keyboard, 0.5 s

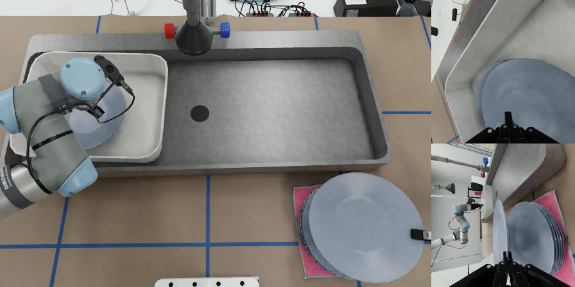R 460 647 29, -91 37 18, 37 93 -7, 4. L -370 708 391, -43 85 30, 66 52 -54, 0. Camera 801, 1 94 35, 100 -2 0

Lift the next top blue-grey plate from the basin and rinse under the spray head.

R> x4 L> d67 r4 s46 i9 q5 j12 x1
